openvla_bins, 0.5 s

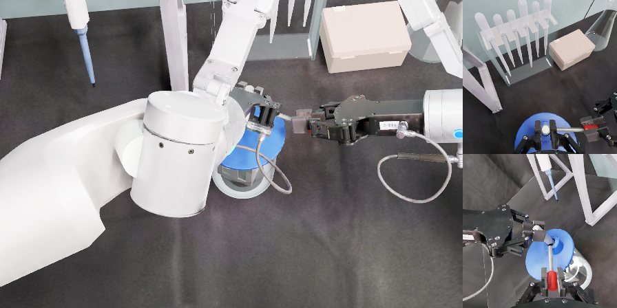R 86 -39 724, -92 1 38, 34 -43 84, 13. L 19 -69 710, 24 -28 93, 94 32 -15, 12. Camera 784, 0 -45 -89

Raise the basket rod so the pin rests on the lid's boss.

128 128 128 128 128 128 1 128 127 126 128 128 128 0
